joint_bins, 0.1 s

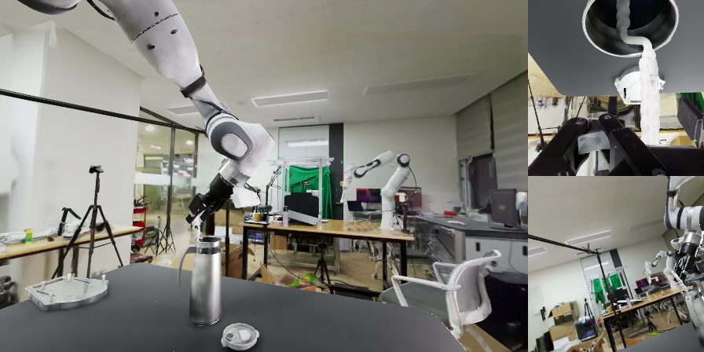R joints 16 26 -20 -106 57 110 -126, 612 130 295, -4 67 -74, -100 -4 2, 56. Camera 94 -334 383, 91 41 7, 41 -91 2

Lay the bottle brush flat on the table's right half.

128 128 128 128 128 128 128 171
